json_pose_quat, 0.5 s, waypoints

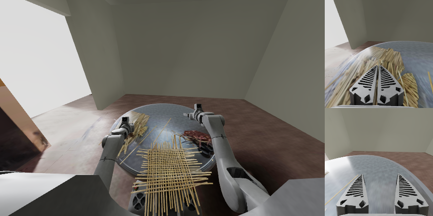R 513 -242 144, 90 -1 -44, -1 -100 1, 119. L 448 313 66, 90 12 -42, 13 -99 0, 3. Base. Camera -243 25 592, 89 1 -46, 1 -100 1
{"right": {"position": [0.513, -0.242, 0.144], "rotation": [0.005, 0.848, 0.000, 0.530], "gripper": 0.119}, "left": {"position": [0.448, 0.313, 0.066], "rotation": [0.037, -0.840, -0.054, -0.538], "gripper": 0.003}, "base": [0.000, 0.000, 0.000]}

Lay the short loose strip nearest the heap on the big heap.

{"right": {"position": [0.513, -0.242, 0.143]}, "left": {"position": [0.449, 0.315, 0.055], "rotation": [0.038, -0.840, -0.054, -0.538], "gripper": 0.000}}
